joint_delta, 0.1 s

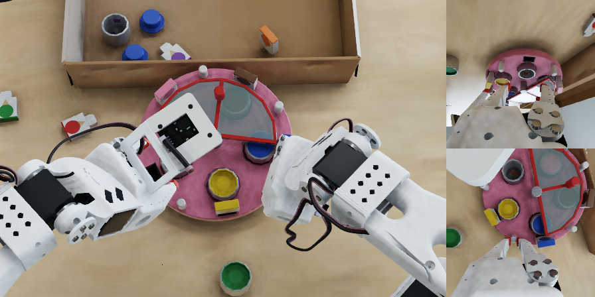R joints -48 -33 37 60 -61, 147 -66 45, 29 22 -93, 91 -37 20, 8. L joints 46 -38 40 49 80, 148 38 72, 41 -45 -79, 85 51 15, 38. Camera -120 -2 700, 42 -3 -91, -4 -100 1

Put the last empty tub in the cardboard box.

R549464539454431492 L540581483425475501
